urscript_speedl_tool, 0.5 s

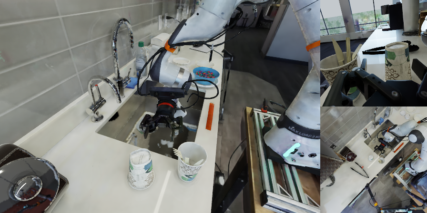R 14 393 341, -19 2 -98, -97 14 19, 88. Camera 500, 3 61 79, 100 -5 0

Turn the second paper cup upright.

speedl(in_tool([-0.024, 0.026, 0.020, -0.06, -0.05, -0.14]), a=5)
rq_move(1)
